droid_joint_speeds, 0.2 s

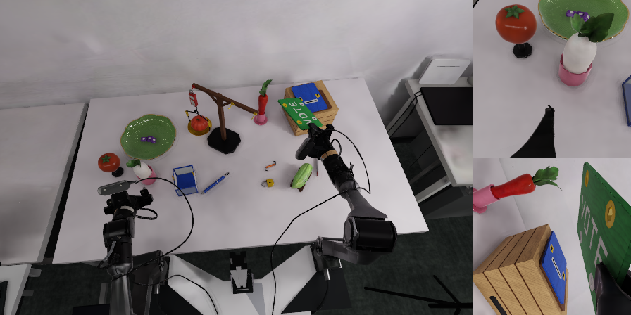R joints -10 77 -33 -33 -37 -44, 397 -288 244, 98 17 -13, 18 -33 93, 5. L joints 11 35 -32 4 42 -6, 208 342 204, 73 17 -66, 22 -98 -1, 76. Camera -148 1 1034, 49 -1 -87, -7 -100 -3

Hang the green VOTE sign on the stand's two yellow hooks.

[0.11, -0.25, 0.17, -0.33, 0.09, 0.46, 1.00, 0.00, 0.00, 0.00, 0.00, 0.00, 0.00, 0.23]
